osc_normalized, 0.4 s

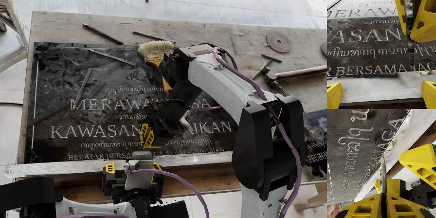R 292 -97 75, -47 41 -78, -83 -51 24, 6. L 245 -68 31, 90 9 -43, 10 -100 0, 84. Camera 2 7 719, 51 -19 -84, -1 -98 22

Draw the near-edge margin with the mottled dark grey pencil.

[0.030, -0.225, 0.000, 0.003, -0.025, -0.013, 1.00, 0.000, 0.000, 0.000, 0.000, 0.000, 0.000, -0.80]
